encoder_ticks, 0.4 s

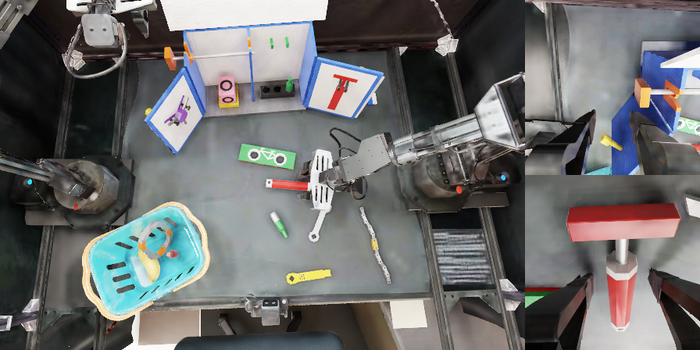R joints 4 6 42 169 -23 21, -10 -99 14, 5 33 -94, -99 14 0, 46. L joints 55 -4 -8 0 101 140, 275 264 293, 0 -1 -100, 4 -100 1, 32. Camera -182 14 814, 25 -1 -97, -5 -100 -1
2099,2119,2524,3971,1787,2284,46,2673,2003,1961,2047,3196,3639,32

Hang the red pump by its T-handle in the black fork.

2097,2116,2527,3974,1793,2280,10,2673,2003,1961,2047,3196,3639,33
